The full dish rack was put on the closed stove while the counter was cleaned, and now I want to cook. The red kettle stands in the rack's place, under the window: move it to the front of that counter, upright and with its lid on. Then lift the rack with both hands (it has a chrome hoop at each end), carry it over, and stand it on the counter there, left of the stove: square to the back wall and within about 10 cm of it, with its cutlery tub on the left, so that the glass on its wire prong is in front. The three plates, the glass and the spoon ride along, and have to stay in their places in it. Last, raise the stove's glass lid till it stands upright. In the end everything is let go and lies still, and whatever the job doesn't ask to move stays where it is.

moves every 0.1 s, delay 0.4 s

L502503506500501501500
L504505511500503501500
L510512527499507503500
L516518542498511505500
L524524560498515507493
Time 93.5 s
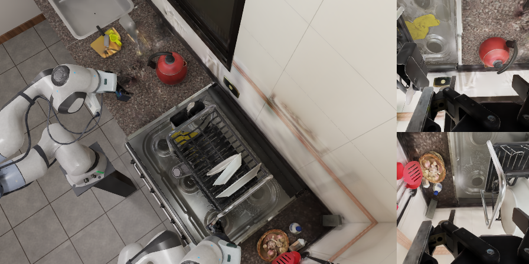C573 R526786238541587527442502582088e395746163 L422786385539587530442498581088e310744285

L531528572497518510493
L536530580497519511490
L538531585497520512500
L539531586498520513494
L539530586498520512500
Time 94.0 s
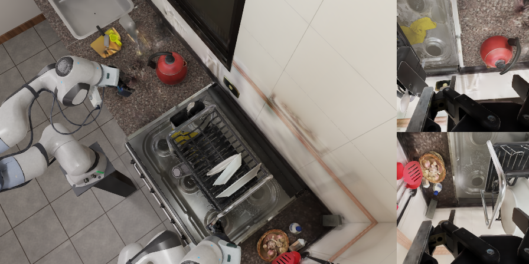C573 R526786238541587527442502582088e395746163 L424793396539589524452498588082e317736295

L540528584498519511493
L539528584498519511500
L537528582498520511493
L536528583498520512500
L535529581499519512494
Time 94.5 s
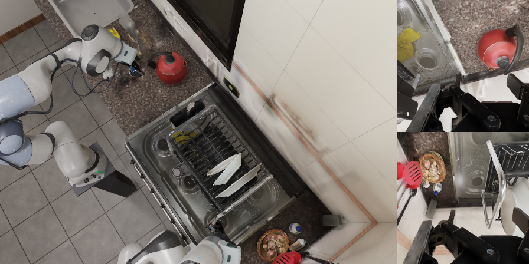C573 R526786238541587527442502582088e395746163 L434806423532594511476497597075e341722323

L534531578499519511500
L530535566499516510500
L525538555498513508500
L519535537498509505500
L515529523499506502500
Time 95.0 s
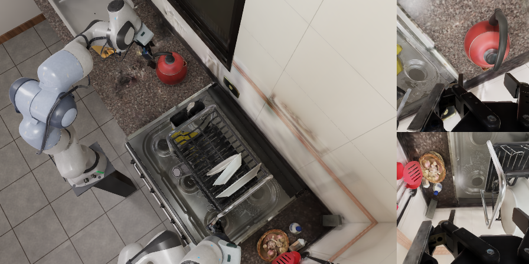C573 R526786238541587527442502582088e395746163 L445817449523597502499498600066e375724343

L511517513499503500500
L508506506
L506498505
L505495505500501497500
L505495505
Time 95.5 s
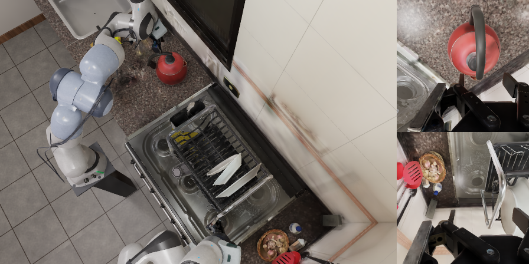C573 R526786238541587527442502582088e395746163 L451832462514599499510500599065e395736355

L505496504
L505496504
L505496504
L504497503
L503498503
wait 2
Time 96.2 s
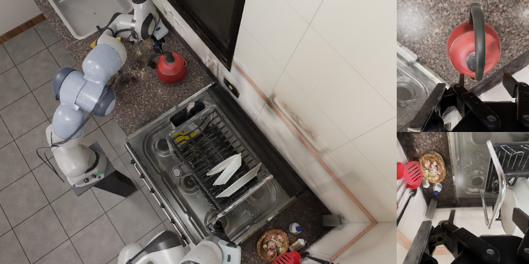C573 R526786238541587527442502582088e395746163 L452832463515599499511500599065e396737356

hold
hold
hold
hold
hold
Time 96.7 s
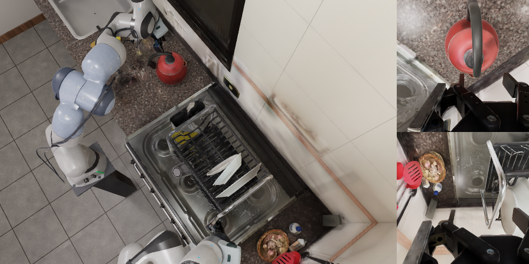C573 R526786238541587527442502582088e395746163 L453831463517599499511500599065e396737357

hold
hold
hold
L500503499
L500507499
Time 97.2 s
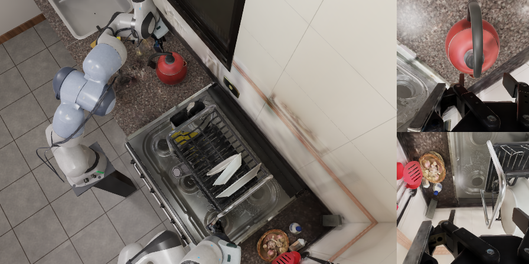C573 R526786238541587527442502582088e395746163 L453832463516599498511500599065e397738357

L502517498
L503525498500501501500
L505534498500501500492
L506539499501501500492
L505537501502500500486
L504533501502500500493
L502523500502500499492
L501515499
L500507499503500499460
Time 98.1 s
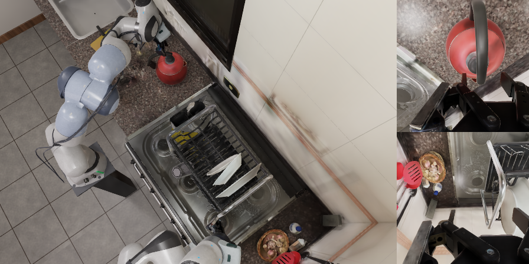C573 R526786238541587527442502582088e395746163 L455842463515599496512502599057e399741359

L499503499503500499460
L499501498502500499460
L499501498502500499466
L498501498502500499481
L498501498502500499481
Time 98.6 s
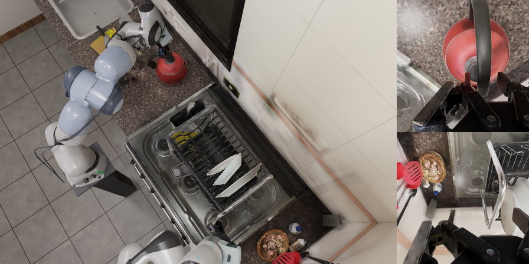C573 R526786238541587527442502582088e395746163 L456848463515599496512502599035e401744361

L498501498502500499481
L498501497
L498501497
L498501497
L498501497
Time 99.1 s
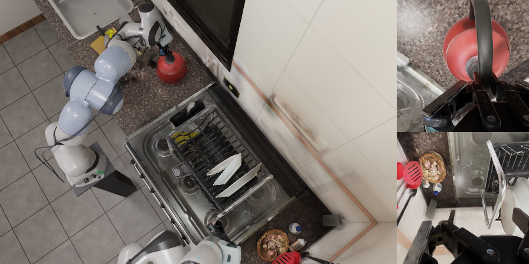C573 R526786238541587527442502582088e395746163 L456848463515599497512501599020e401744361

L497498496
L497496496
L495488495
L494481494
L493474493
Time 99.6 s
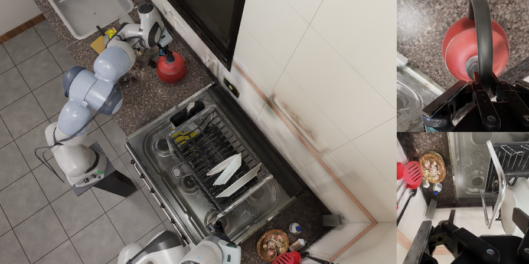C573 R526786238541587527442502582088e395746163 L456848463516599498512500599020e401743360

L493467493
L494464494
L494464494
L495470494
L495475494
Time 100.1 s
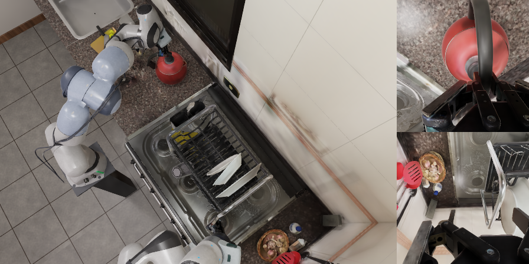C573 R526786238541587527442502582088e395746163 L455848462516599498512500599020e400742360

L496480495
L496481496
L497481496
L497481497
L498481497
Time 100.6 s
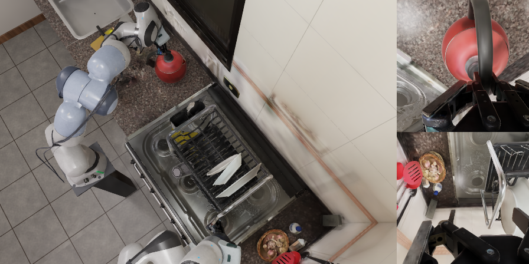C573 R526786238541587527442502582088e395746163 L454843462518598499512499599020e397739358

L500485499
L501491501
L502498502
L502503503
L501505503
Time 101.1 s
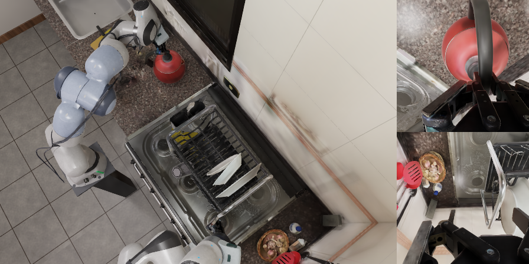C573 R526786238541587527442502582088e395746163 L453839461516599498513500599020e396738357

L501505503
L501505504
L501505504
L501504504
L501502504
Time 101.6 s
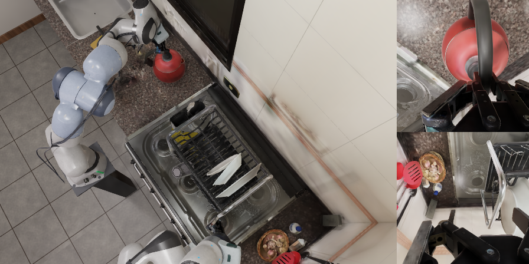C573 R526786238541587527442502582088e395746163 L453838460516599498512500599020e396737357

L501501503
L500499502
L500499502
hold
hold
hold
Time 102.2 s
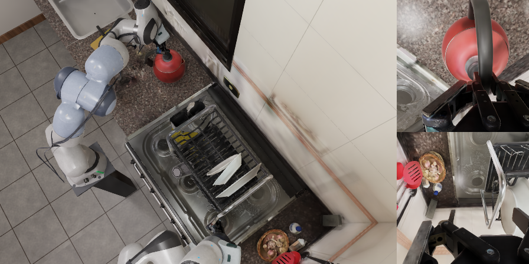C573 R526786238541587527442502582088e395746163 L453839461515599498513500599020e397738357

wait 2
L494500497
L488500494
L472500485
L457500476
L439498464
L429494454
L423492445500503496490
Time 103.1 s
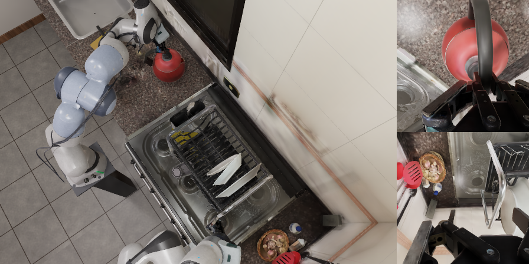C573 R526786238541587527442502582088e395746163 L452839462515599498512500599020e395737356

L423491440500503495490
L425492437500504495490
L428493437500504495490
L431494438500505495490
L433495440501505494490
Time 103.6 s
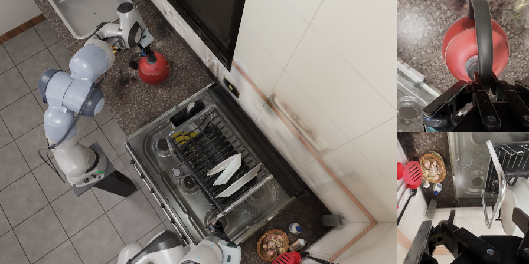C573 R526786238541587527442502582088e395746163 L426840455511599499508500600020e383729351

L439498444501504494490
L444501446502504493490
L457508452502504493490
L468513457503505494490
L482518465503505495490
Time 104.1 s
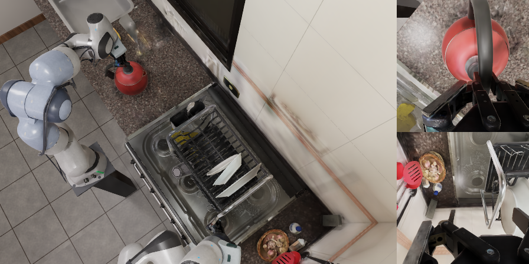C573 R526786238541587527442502582088e395746163 L396839440510599497508503600020e361721339

L492520472503505495490
L501518479503505496490
L505515485503505496490
L508510488503505497490
L509507491503505497490
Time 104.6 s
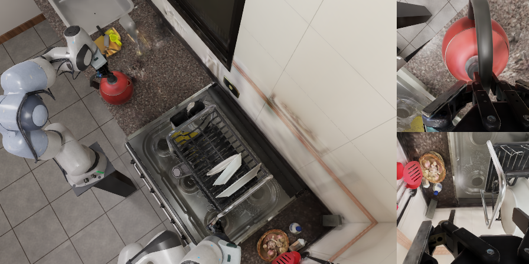C573 R526786238541587527442502582088e395746163 L379844429513599496507503600020e347720331

L509505492502504497490
L509504492502504497490
L509503492502504497490
L509503492502504497490
L509503492502504497490
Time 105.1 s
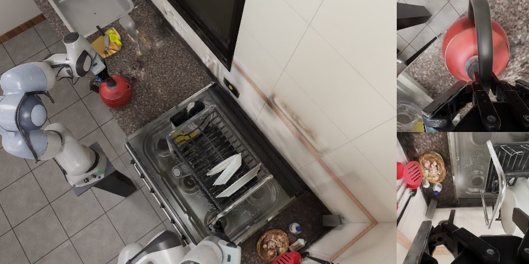C573 R526786238541587527442502582088e395746163 L378848427513599497508502600020e347720331

L509503492502504497490
L509503492501504497490
L508502491500503497490
L508501491500501497490
L506501493
L504501494
L502501496
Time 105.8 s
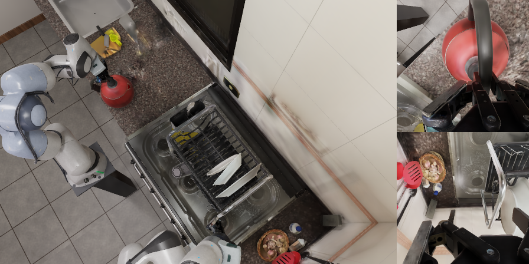C573 R526786238541587527442502582088e395746163 L379848427514599499512500599020e346720330

L501501497
hold
hold
hold
hold
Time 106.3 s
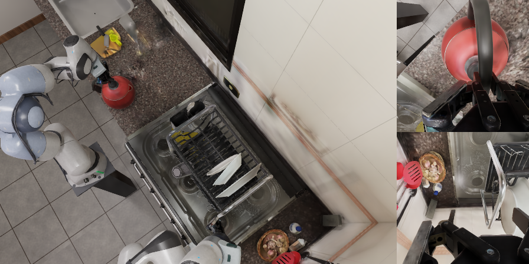C573 R526786238541587527442502582088e395746163 L381848425516599499512499599020e345720329

L499501500499500501525
L500500500499500501525
L500500500499500501525
L500500500499500501517
L500494501500500501505
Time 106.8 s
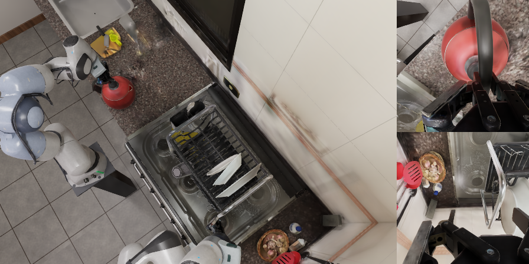C573 R526786238541587527442502582088e395746163 L381848425516599499512499599020e345720329

L500489502
L502477500
L503465498
L511452493502497502500
L516442490504495503500
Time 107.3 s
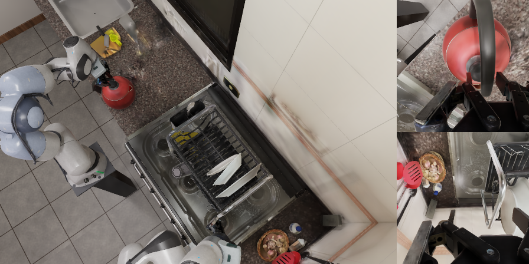C573 R526786238541587527442502582088e395746163 L381849424516599498512500599045e344720328

L528438482507491503500
L537438476509489503500
L543442469510487504500
L546446465510486505500
L546449464511485505500
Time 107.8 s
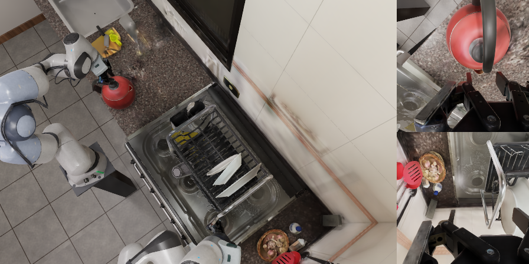C573 R526786238541587527442502582088e395746163 L390835421518598500509499600045e338721320

L545450466511485505500
L545451469512484506500
L545451470512484506500
L548452472512484506500
L552452474511484506500
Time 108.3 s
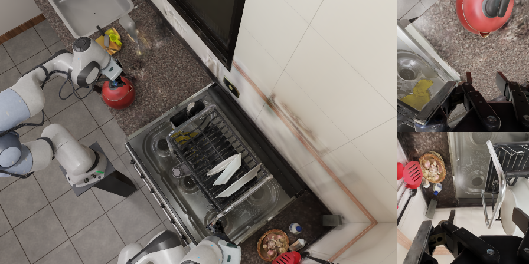C573 R526786238541587527442502582088e395746163 L412814407518598512494489599045e331724305

L557457474511485505500
L562461473510485505500
L567468473510486505500
L573473475509486506500
L578477476508486506500
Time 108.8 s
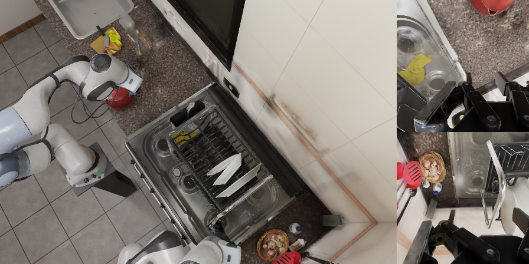C573 R526786238541587527442502582088e395746163 L433798392513595527477477594045e333726297

L582480478508486506500
R500501503501500500500 L584482480507487506500
R499502505503500501500 L585483481507487505500
R498505513506500502485 L585487481506488504500
R498508520510501504485 L585491481505489503500
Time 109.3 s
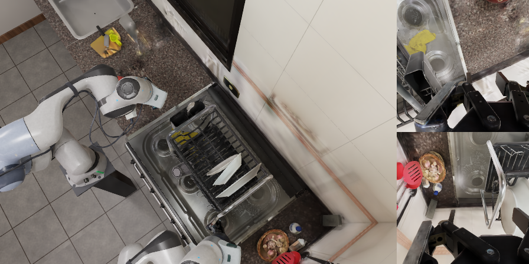C573 R526786238541587527442502582088e395746163 L456786375507592540463466586045e343724298

R497511529514501506470 L582500483503490502500
R496513534517501507484 L579507485502491502500
R497515535517501507475 L570518492501492501500
R498517534516502507489 L563527497499494501500
R501518529512502505487 L550535504498495500500
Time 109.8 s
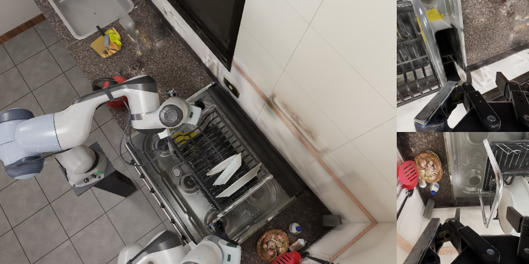C573 R526787242539586532442496581073e397745162 L481781361499587549455456577045e363720309

R503519525509502504500 L538540509499496500500
R505518519506502503500 L527535512500496500500
R505516515504502503500 L521529513
R504512511503501502500 L519518511
R503507509503501502500 L517511511
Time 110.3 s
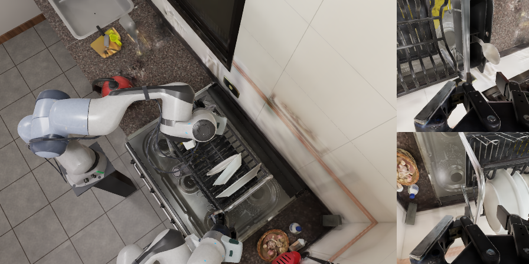C573 R525793252534582545443480579045e402743159 L499790356495587550452455575045e381722323

R502504507503501501500 L516506510
R501501506503501501500 L515504509
R500500505503501501500 L515504509
R499500504 L515504509
R499500504 L515504509
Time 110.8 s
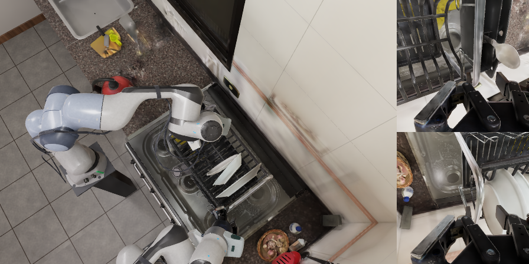C573 R527797255533582546443478579044e406740160 L500797358493587549451454574045e386724328

R499500504 L515504509
R499500504 L513504507
R499501503 L511504504
R500501501 L507502502
L504500500
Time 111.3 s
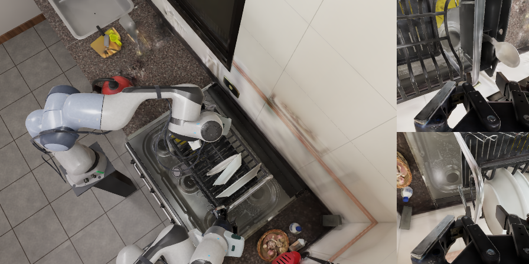C573 R527797256533582547444477579044e406739160 L501797359494586550450454573045e386724328

L500498499
L498497499
L496497499
L495497500
L495498501
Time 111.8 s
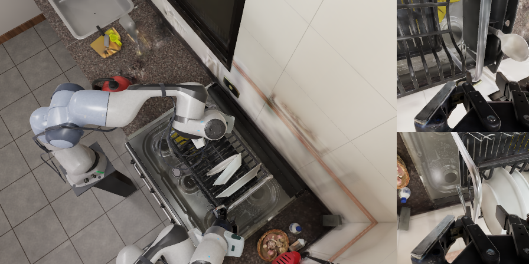C573 R527797256533581548444476579044e407739160 L505799360495587549449455573045e389725331

L495498501
L495498501
L495498501
L495498501
L496498501
L497498501
L497499500
